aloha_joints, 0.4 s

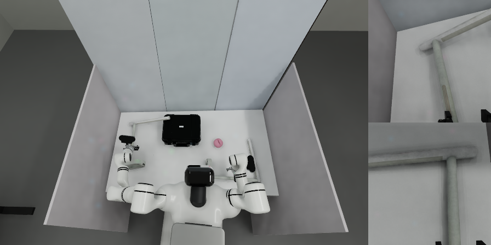R joints 5 127 -93 -104 -3 109 97, 213 -270 94, 1 -15 -99, -100 1 -1, 50. L joints -11 -97 89 68 -35 -43 12, 423 433 93, 54 9 -83, -8 -98 -17, 51. Camera -150 47 1473, 49 1 -87, 0 -100 -1
[-0.196, -1.694, 1.557, 1.185, -0.604, -0.754, 0.209, 0.82, 0.079, 2.219, -1.630, -1.820, -0.055, 1.896, 1.690, 0.81]

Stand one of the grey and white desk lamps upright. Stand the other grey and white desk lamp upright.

[-0.198, -1.692, 1.555, 1.155, -0.619, -0.722, 0.225, 0.81, 0.088, 2.178, -1.655, -1.796, -0.004, 1.892, 1.774, 0.80]
